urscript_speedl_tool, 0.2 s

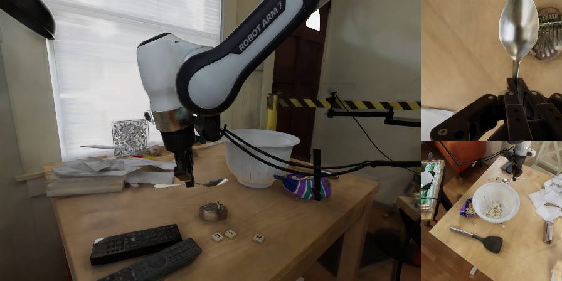R -50 242 538, 17 95 28, -3 29 -96, 7. Camera 319, 0 24 97, 100 -2 0

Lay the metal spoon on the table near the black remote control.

speedl(in_tool([-0.097, 0.098, -0.043, 0.00, -0.01, 0.03]), a=5)
rq_move(255)
